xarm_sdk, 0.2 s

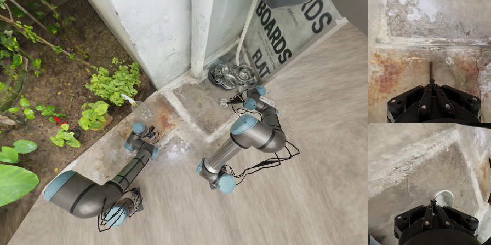R 565 -643 61, 12 45 -88, 23 85 47, 3. L 486 105 55, -1 1 -100, -48 87 1, 0. Camera 286 -146 1196, 18 -5 -98, -26 -97 0
right.set_servo_cartesian([565.1, -642.5, 60.7, 152.0, 0.0, 165.1])
right.set_gripper_position(28)
left.set_servo_cartesian([485.7, 104.9, 55.3, 179.5, -0.2, -151.0])
left.set_gripper_position(0)

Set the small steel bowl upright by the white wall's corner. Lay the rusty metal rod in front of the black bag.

right.set_servo_cartesian([564.4, -641.5, 57.9, 151.9, -0.2, 165.1])
right.set_gripper_position(1)
left.set_servo_cartesian([489.4, 107.0, 32.0, 179.4, -0.3, -151.0])
left.set_gripper_position(382)
